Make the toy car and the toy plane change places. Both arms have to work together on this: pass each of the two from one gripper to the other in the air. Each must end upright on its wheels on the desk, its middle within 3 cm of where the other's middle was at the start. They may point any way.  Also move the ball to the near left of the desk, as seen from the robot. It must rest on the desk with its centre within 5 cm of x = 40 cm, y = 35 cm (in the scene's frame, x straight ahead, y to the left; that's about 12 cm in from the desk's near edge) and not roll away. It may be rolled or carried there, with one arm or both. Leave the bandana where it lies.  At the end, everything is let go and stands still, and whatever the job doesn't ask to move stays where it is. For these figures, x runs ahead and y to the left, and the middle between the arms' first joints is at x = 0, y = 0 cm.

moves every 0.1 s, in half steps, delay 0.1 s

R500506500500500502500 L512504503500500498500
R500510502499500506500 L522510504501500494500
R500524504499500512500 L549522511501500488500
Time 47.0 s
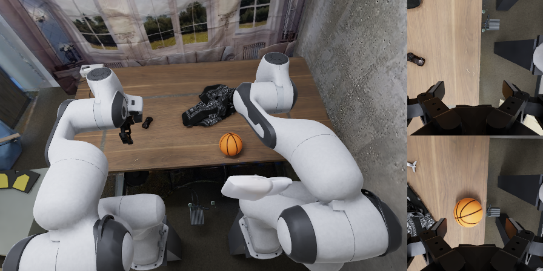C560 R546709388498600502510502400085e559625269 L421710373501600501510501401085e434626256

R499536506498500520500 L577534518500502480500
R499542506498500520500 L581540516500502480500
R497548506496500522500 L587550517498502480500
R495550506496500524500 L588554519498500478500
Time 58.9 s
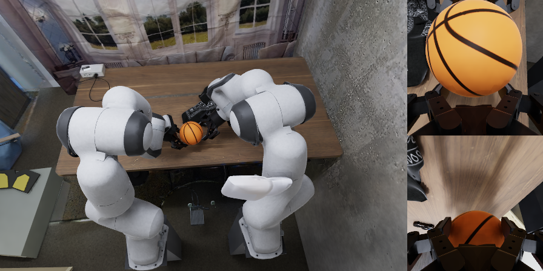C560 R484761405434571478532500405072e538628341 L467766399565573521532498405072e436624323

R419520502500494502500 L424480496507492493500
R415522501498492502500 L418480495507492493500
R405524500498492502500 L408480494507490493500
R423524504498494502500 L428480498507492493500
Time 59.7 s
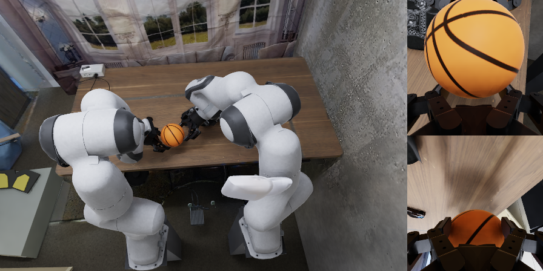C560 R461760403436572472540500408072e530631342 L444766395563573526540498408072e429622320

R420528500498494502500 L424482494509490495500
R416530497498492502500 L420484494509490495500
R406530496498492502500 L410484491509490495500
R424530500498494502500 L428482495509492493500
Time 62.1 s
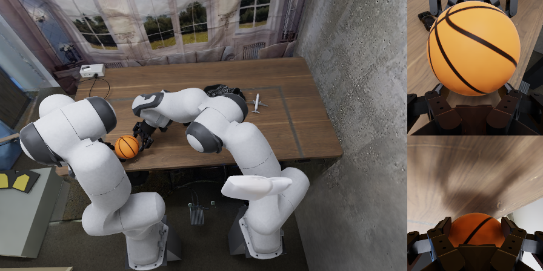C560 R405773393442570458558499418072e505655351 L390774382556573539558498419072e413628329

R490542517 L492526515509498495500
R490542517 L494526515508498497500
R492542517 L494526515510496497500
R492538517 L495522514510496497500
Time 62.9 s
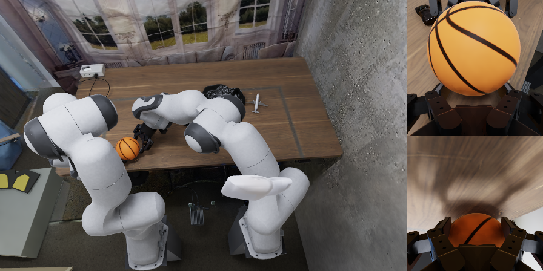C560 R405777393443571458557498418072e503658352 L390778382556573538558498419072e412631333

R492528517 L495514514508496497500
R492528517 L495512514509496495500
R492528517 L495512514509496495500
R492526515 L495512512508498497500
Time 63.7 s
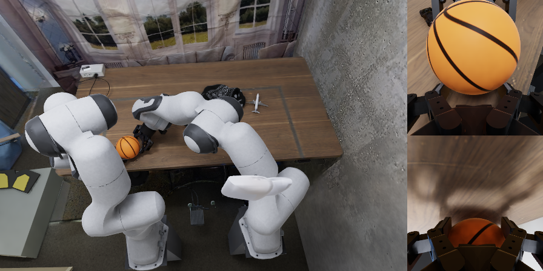C560 R404781394443571458558499419072e502661353 L390780385558570542559500419072e410633335

R503496506 L492502495
R505494509 L493498493
R507492509 L493498493
R509494509 L493498493
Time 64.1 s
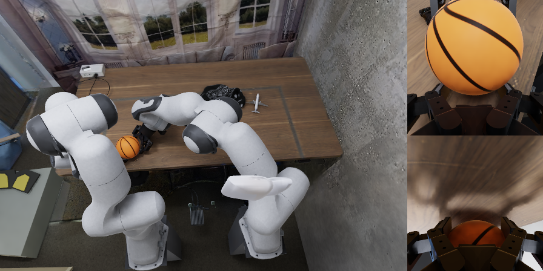C560 R403781394443570458559500419072e502662354 L390780385558570542559500419072e410633336

R509496507 L495498493
R509496507 L495498493
R510496505 L497498494
R508496503 L499498494
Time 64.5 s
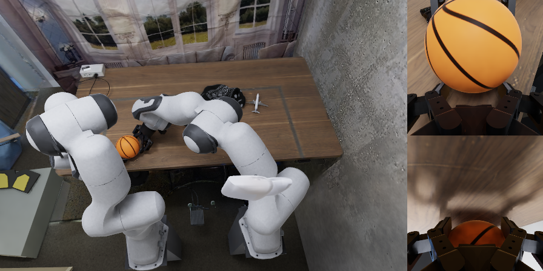C560 R403781395442570458558500419072e502662354 L390780385557570542559500419072e410633336

R506496499 L499498494
R504496496 L498498496
R505498494 L498498496
R505498494 L500498496
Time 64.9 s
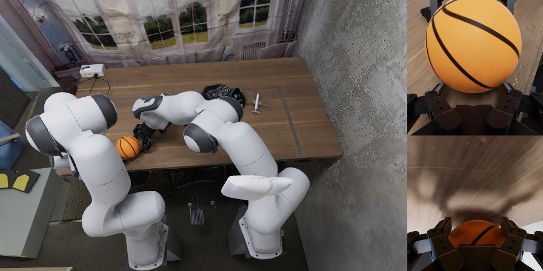C560 R403780396442570459558500419072e502662354 L389780385557570542559500420072e410633336

R505500494 L500498496
R505500494 L502498496
R502500496 L502498496
L502498496
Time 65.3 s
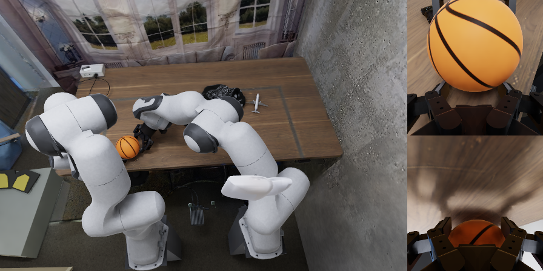C560 R404780395442570459558500419072e502662354 L389780384557570542560500420072e410633336

L504498496
L504498496
L504496498
L502496498
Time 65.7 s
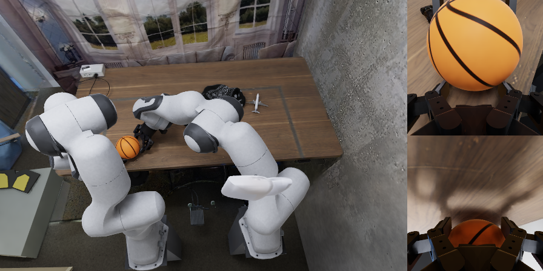C560 R404780395442570458558500419072e503661354 L389780384557570542560500420072e410633336

hold
hold
hold
hold
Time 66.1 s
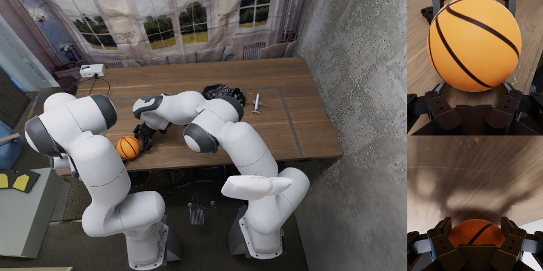C560 R404780395442570458558500419072e503661354 L389780384557570543560501420072e410633335

hold
hold
R502500504
R504500504 L496500498
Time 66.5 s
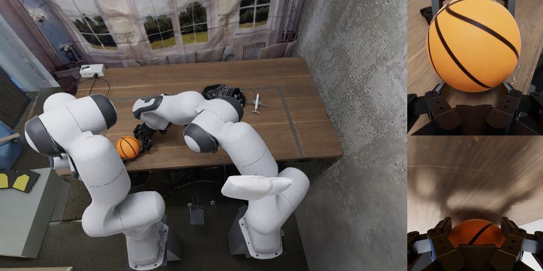C560 R404780395442570458558500419072e503661354 L389780384557571542559500419072e410633335

R505498507 L494498495
R509494509 L490494495
R511492509 L489492493
R517484512 L483484490
R521476512 L481476490
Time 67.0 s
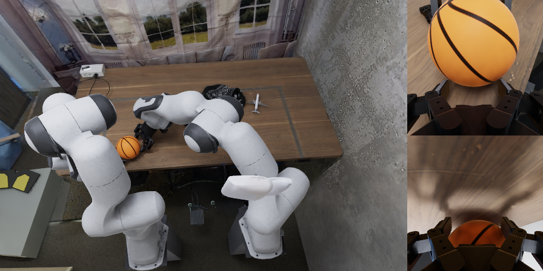C560 R405780397442571460558500418072e503661354 L388779382557571541558501419072e410632334

R532460517498498500513 L474460483500498496513
R542446520498498500513 L468446479500496496513
R548424523496496500512 L464422478503496494512
R554408524 L464402478503496494500
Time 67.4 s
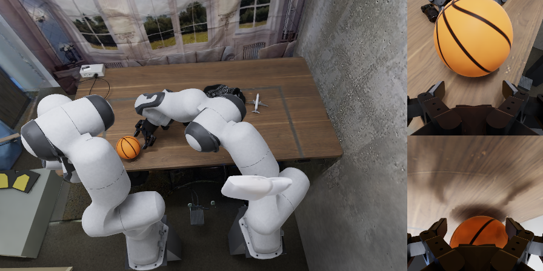C560 R407775400442571461557501418085e505658353 L383776379556573540557500418085e410630331

R550400523503492494500 L471396487505496492500
R544398525507490491500 L480396496505494492500
R533420532516486484500 L492420503505494494500
R524440541522480478500 L499446506503494494500
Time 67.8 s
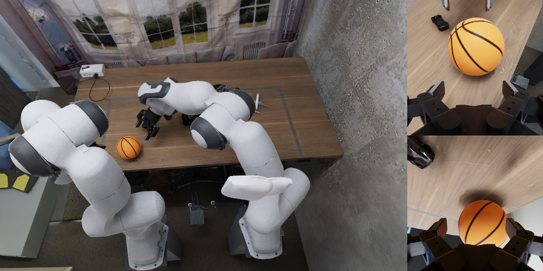C560 R413759406443573462560506421085e510650351 L378761378556572541558501418085e411625319

R516474554529476473500 L504472502501496494500
R507498567533474469500 L502490498499498494500
R500516578534472467500 L500498496
R497528586534470467500
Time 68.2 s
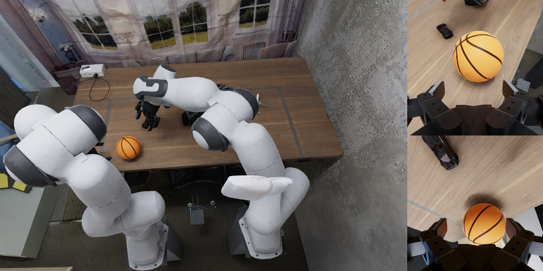C560 R416753414456585470571512431085e509649349 L378758378556571542558502419085e412623314

R494536594532470465500
R496542600532470463500
R496540598530470465500
R494536592526474466500 L496500500
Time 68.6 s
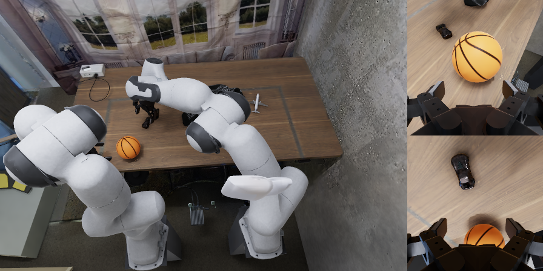C560 R416755425473594479584512447085e504656351 L379757378557571542559501419085e412623314

R494532580521478470500 L496500502
R497528570519482474500 L495502506
R500526560516486478500 L497502506
R503522553514490479500 L497502506
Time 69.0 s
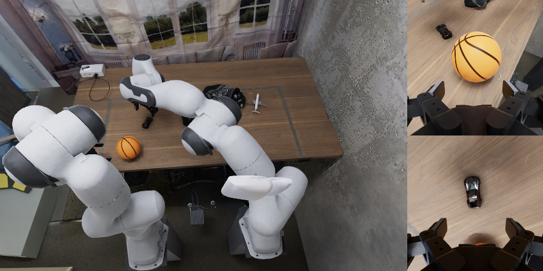C560 R415757433484598485590508457085e500665354 L379757377557570542559500420085e412623314

R505520547512490481500 L496502504
R508518543510492483500 L496504502
R508518537510494485500 L496504500
R510518537510494485500 L498506500
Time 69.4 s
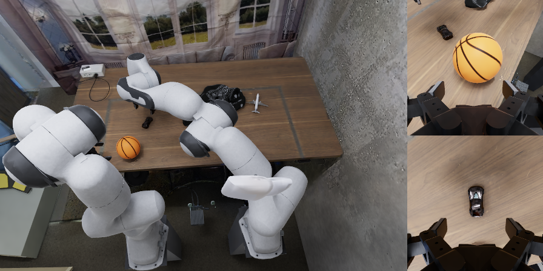C560 R414758437490599489593505462085e498672356 L378757378557570542559500419085e412623314

R510518537510494485500 L498504500
R513518533508494485500
R511516529505496488500
R513518526505498490500
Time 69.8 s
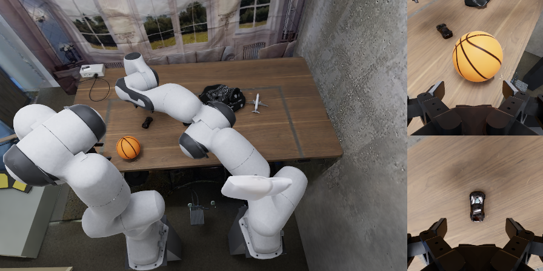C560 R413758439494599491594503466085e497676357 L378758378558570542559500419085e412623315

R516516524505500492500
R518514522505502492500
R518512522503502492500
R512510517503502494500
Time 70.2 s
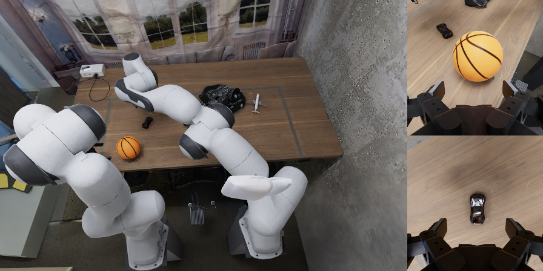C560 R415759441496600492594501467085e497679357 L378758378558570542559500419085e411623315

R507506515
R499502508
R496498502
R494494495
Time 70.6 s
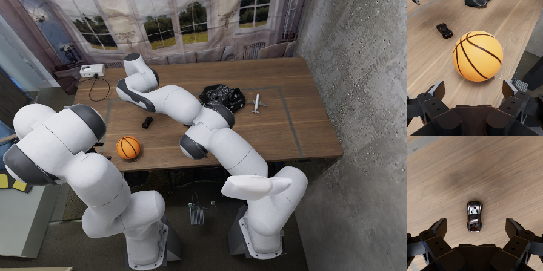C560 R416761443498600494594500466085e497682358 L378758378558570542559500419085e411623315

R495494493
R498496496
R500500496
hold
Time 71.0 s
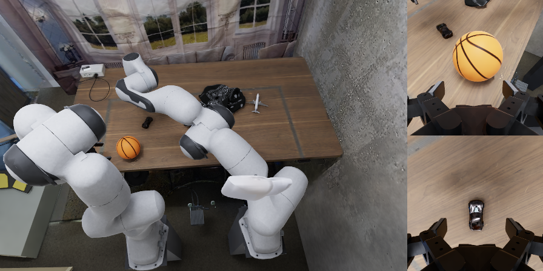C560 R415760443497600494594500465085e497682358 L378758378558570542559500419085e411623315

hold
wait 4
R502508496500500500478
R502514496500500500478
R499538494500500500480
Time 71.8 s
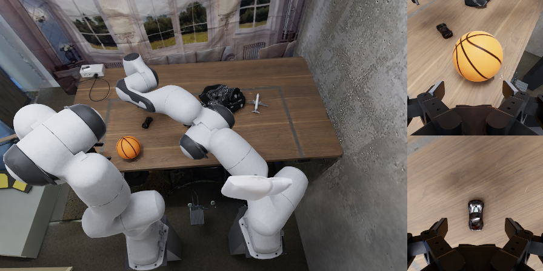C560 R415761442498600493594500465067e497682359 L378758378558570542559500419085e411623315

R495556493500500500495
R492570495
R490574499
R490570503
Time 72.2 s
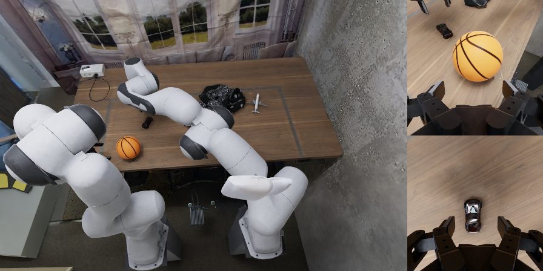C560 R416769440499600491594498465062e497684359 L378758378558570542559500419085e411623315

R489550505
R489538507506500503500
R489528507506500503500
R489526507506500503500
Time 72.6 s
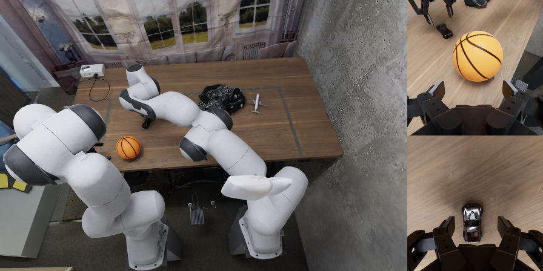C560 R415776439499600491594498465062e496687359 L378758378558570542559500419085e411623315

R491526507
R491526507
R491526507
R491526507
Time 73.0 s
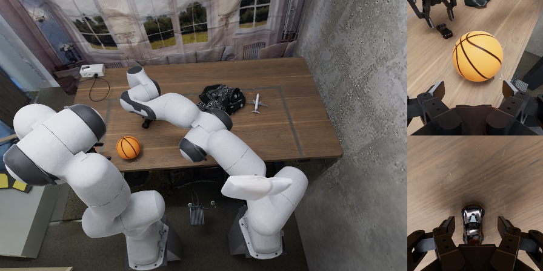C560 R415778439499600491594498465062e496688359 L378758378558570542559500419085e411623315

R491522507
R491516509
R491512509
R491510509
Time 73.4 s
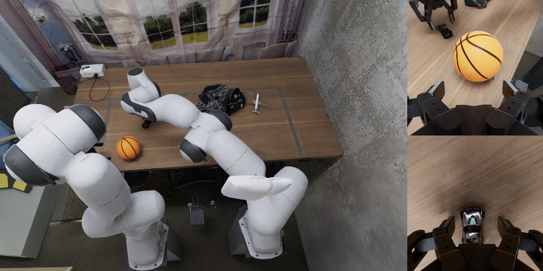C560 R415780439499600491594498465062e496689359 L378757378558570542559500419085e411623315

R491508509
R491508509
R493508507
R495506506
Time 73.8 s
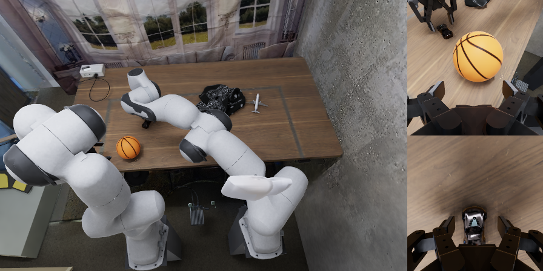C560 R415781440498600492594500465062e496690359 L378757378558570542559500419085e412623315

R496502504
R498500502
R498498502
hold
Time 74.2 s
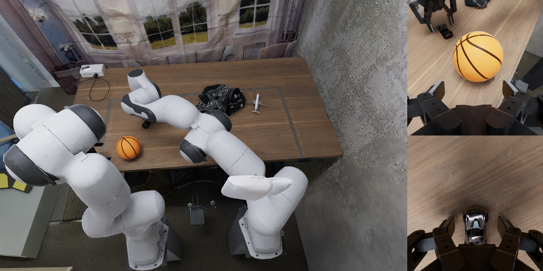C560 R414782440497600493594500465062e495690359 L378757378558570542559500419085e412623315

hold
hold
hold
hold
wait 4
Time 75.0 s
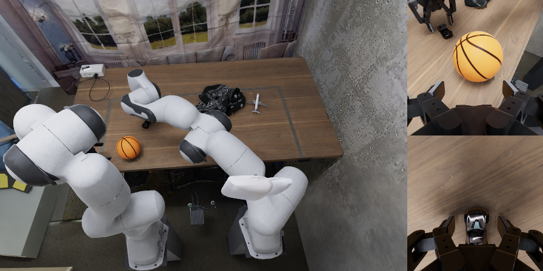C560 R414781440498600493594500465062e495691359 L378757378558570542559500419085e412623315

hold
R500498498500500500460
R500498498500500500460
R500498498500500500460
R500500498498500500460
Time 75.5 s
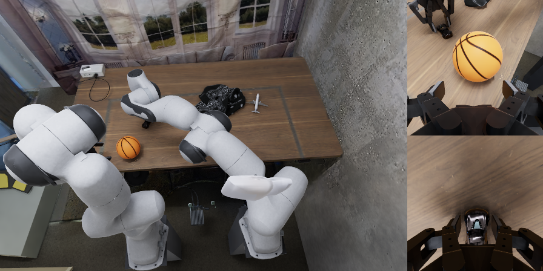C560 R414781440498600494594500465034e495691359 L378757378558570542559500419085e412623315

R502500498498500500466
R502500498498500500466
R502500498498500500466
hold
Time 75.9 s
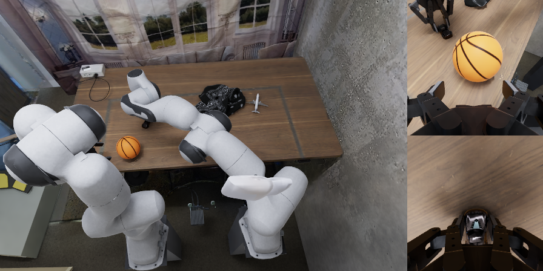C560 R414781440498600494594500466034e495691359 L378757378558570542559500419085e412623315

hold
hold
hold
R500494502 L504494504
R500490502 L505488507500502502500
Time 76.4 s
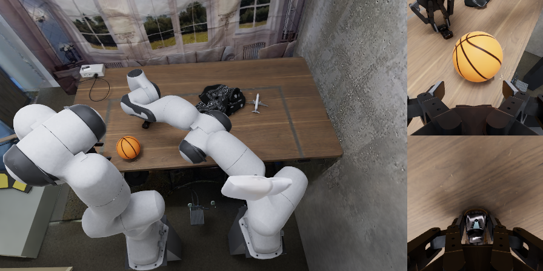C560 R414781440498600493594499466034e495691359 L378757378558570542559500419085e412623315

R500468502 L514472520500506504500
R498446502 L521456528498510504500
R504422498500508500490 L534444544495516506500
R509402495500514500490 L539438552493520507500
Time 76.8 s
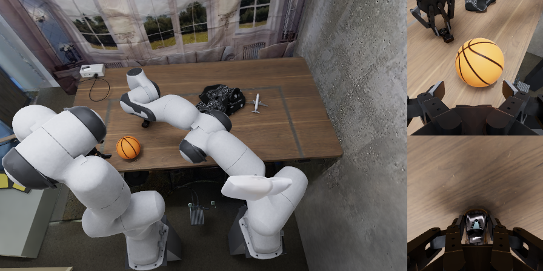C560 R414777441498600493594500465034e496688359 L381753381558570542557502418085e413622312

R521402488500526500490 L542442563493520507500
R532410479500536498490 L541448571493522509500
R533440475498528498490 L525470551491516509500
R536452468498534498490 L525478551491516509500
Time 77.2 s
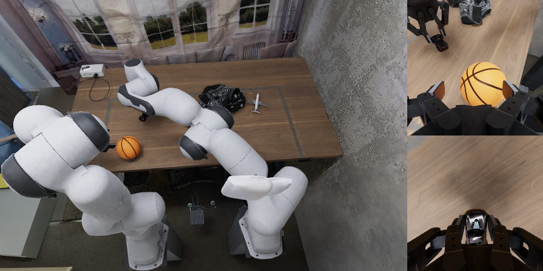C560 R415765442497600494589500454034e497681358 L387744390561570538550503413085e416620307

R536456466500540500490 L526482555489518509500
R529470471500534500490 L518488544489516509500
R532462467500536502490 L523482553489516507500
R534456465500542504490 L528480561489518507500
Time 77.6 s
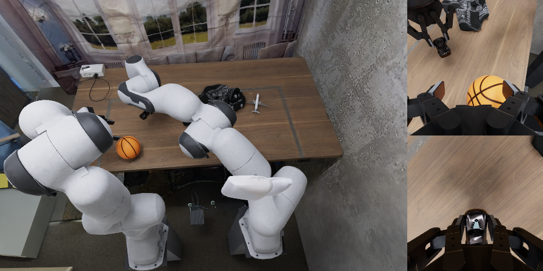C560 R419759440498600495578499437034e498670354 L393739398561572533544504410085e418620308

R527464471500534504490 L519486548489516507500
R530458467500538504490 L524486555489518507500
R532454465499544506490 L528486561489520507500
R525464468499536506490 L519494548489516505500
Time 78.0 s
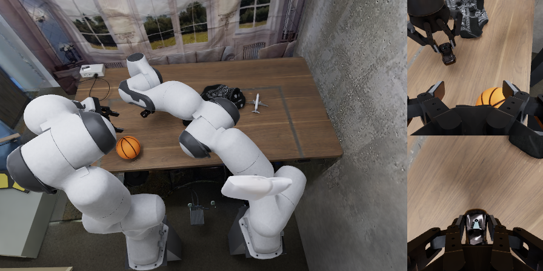C560 R423754438498600497564499423034e499662351 L399734406563572529538505408085e419620309

R528458465499538506490 L522494557487518507500
R532456463499542506490 L524494563487520507500
R526464466499534506490 L517500552487518507500
R526464464499534508490 L518500556487518507500
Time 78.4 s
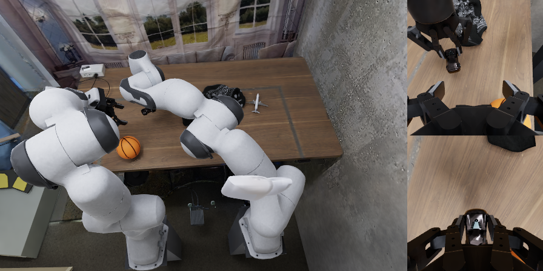C560 R426749437497600498550499413034e501657348 L403730412564572526532505405085e420620312

R526466466497534508490 L516502554487516507500
R526468466499534508490 L515502552487516507500
R521474470499526506490 L510506543487514507500
R517478472499522506490 L508508539487512507500
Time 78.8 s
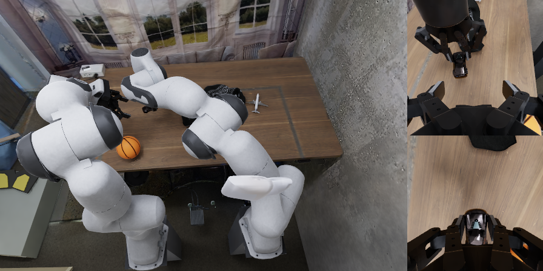C560 R429744435496600499533500406034e503651344 L408726419565573521526505404085e421622316

R513482471499518506490 L505510533489512507500
R513484473499516508490 L505512529489510507500
R513486475499514508490 L503512526489510507500
R513486475499514508490 L503514524489510507500
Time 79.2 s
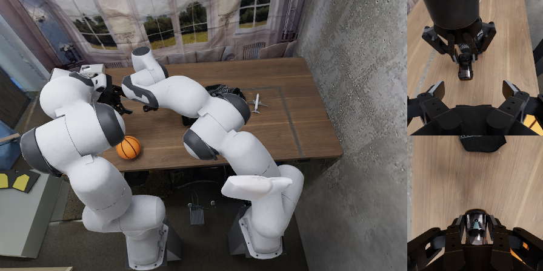C560 R431742434496600499526500403034e504648343 L409725422565573519523505403085e421622318

R510486477499512506490 L501514524489510507500
R508486477499512506490 L501514524487508507500
R508486477499512506490 L501514524487508507500
R506490477499510506490 L500516520489508507500
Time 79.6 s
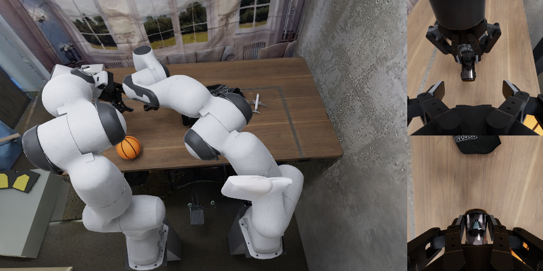C560 R432740433496600499520500402034e505647341 L411723425566573517521504402085e421623320

R506492477499506506490 L496520516489506507500
R504496478499504506490 L495522512489506505500
R504496480499502506490 L493522509489506505500
R504496480499502506490 L493522509489506505500
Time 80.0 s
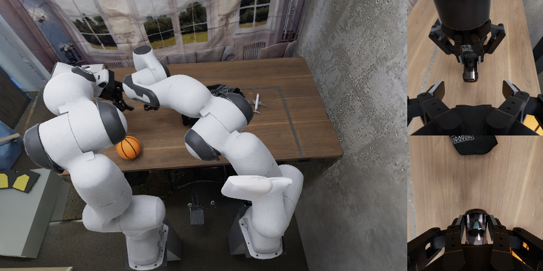C560 R432740433496600499518500402034e506646341 L412723426566573517520504402085e421623321

R502496482499502506490 L493520509489504507500
R504498480 L493518509491504505500
R508502483 L495514510494502503500
R509506489 L499508506
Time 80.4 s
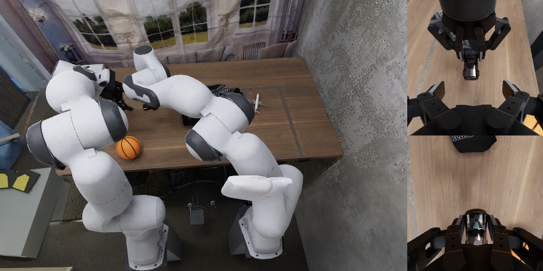C560 R432738431493600500517501401034e506644340 L411725427565575512518501402085e421624324

R507508495
R502506500 L500496498
R498504504 L500492496
R496502504 L501492494
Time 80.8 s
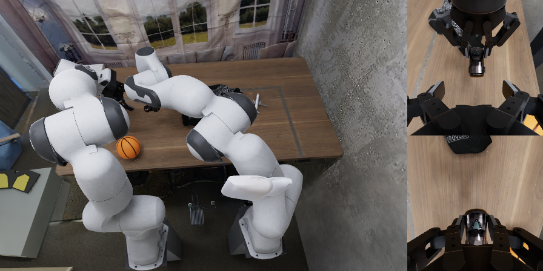C560 R433739430493600499516500401034e507643339 L410727427564576511518500402085e421625326

R495500506 L501494494
R495500506 L501494494
R495500506 L501494494
R495500506 L501494494
R495500506 L501494494
R496502504 L501496494
R498502504 L501500492
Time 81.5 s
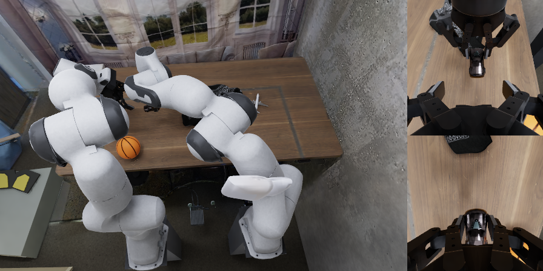C560 R433739430493600499516500401034e507643339 L411725428564576512518500402085e421625325

R498504504 L501502492
R498504504 L501504494
R500504502 L500504496
hold
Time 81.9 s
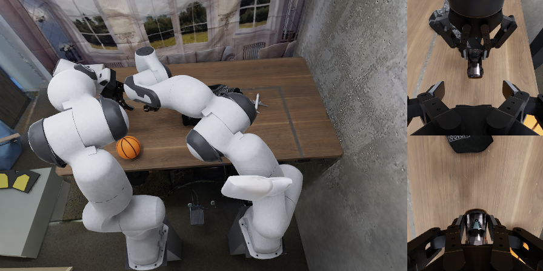C560 R432739430493600499517500401034e507643339 L411726427565575512518500402085e421625325

hold
hold
hold
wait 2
L504506502502500500480
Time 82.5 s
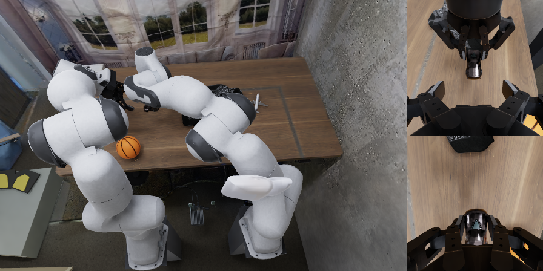C560 R432739430493600499517501401034e507644339 L411726426565575512518500402085e421625325

L508512505502500500480
L523528506502500500481
L537542508
L537538510
